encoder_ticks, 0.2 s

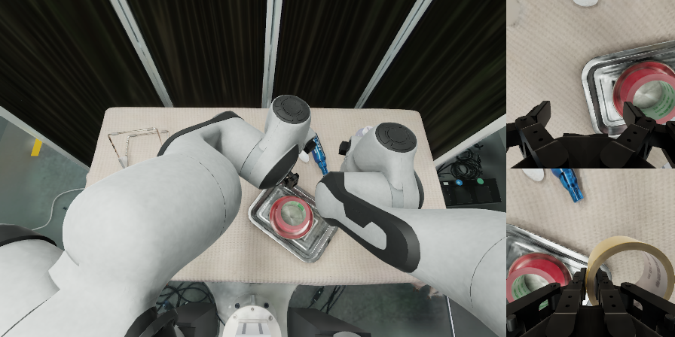R joints 3 -4 2 -151 1 146 -31, 425 -217 129, -1 1 -100, -18 -98 -1, 10. L joints -29 14 -2 -125 3 140 -31, 481 -35 132, 2 2 -100, -74 -68 -3, 85. Camera 187 15 865, 38 2 -92, 5 -100 0
2083,2002,2065,335,2057,3710,1694,10,1716,2209,2030,622,2081,3641,1696,85

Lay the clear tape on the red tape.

2108,1984,2096,318,2055,3714,1767,0,1749,2288,2029,726,2055,3608,1761,85
